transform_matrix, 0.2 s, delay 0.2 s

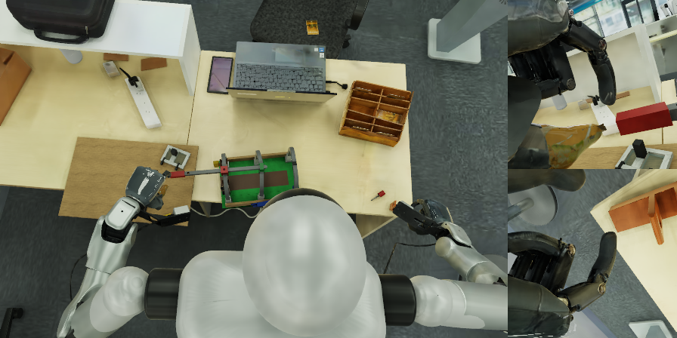R 275 -461 41, 7 33 -94, 98 -21 -1, 41, tips 26 104 128, 18 151 137, 2 107 74, -19 110 78, -39 109 74. L 325 316 190, 41 -10 -90, -88 20 -43, 22, tips 55 -114 113, 57 -143 128, 28 -105 67, 7 -114 72, -12 -119 68. Camera -21 46 1323, 33 1 -94, 3 -100 0
right matrix: 0.200 0.978 0.066 0.275 0.919 -0.210 0.335 -0.461 0.341 -0.006 -0.940 0.041; gripper: 0.041; thumb: 0.026 0.104 0.128; index: 0.018 0.151 0.137; middle: 0.002 0.107 0.074; ring: -0.019 0.110 0.078; little: -0.039 0.109 0.074
left matrix: -0.223 -0.882 0.415 0.325 -0.975 0.199 -0.101 0.316 0.006 -0.427 -0.904 0.190; gripper: 0.022; thumb: 0.055 -0.114 0.113; index: 0.057 -0.143 0.128; middle: 0.028 -0.105 0.067; ring: 0.007 -0.114 0.072; little: -0.012 -0.119 0.068

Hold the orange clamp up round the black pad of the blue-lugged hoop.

right matrix: 0.209 0.976 0.065 0.281 0.917 -0.219 0.334 -0.462 0.340 -0.011 -0.940 0.038; gripper: 0.038
left matrix: -0.226 -0.882 0.414 0.324 -0.974 0.203 -0.100 0.317 0.004 -0.426 -0.905 0.189; gripper: 0.028; index: 0.057 -0.142 0.128
